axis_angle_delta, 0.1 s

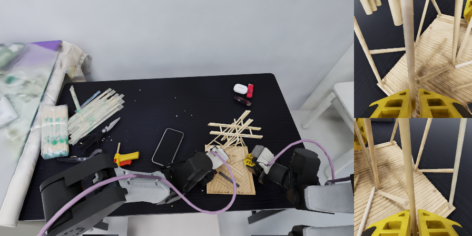R 270 -227 32, 62 65 -44, 77 -61 20, 6. L 272 -100 38, 61 -57 -54, -77 -60 -24, 6. Camera 1 -2 712, 55 3 -83, 1 -100 -3

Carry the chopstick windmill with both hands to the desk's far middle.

right position: 0.0 0.0 0.0; rotation: 0.17 0.61 0.77 0.1; gripper: 0.4
left position: -0.1 -0.1 -0.1; rotation: 0.77 0.48 -0.42 0.2; gripper: 0.4
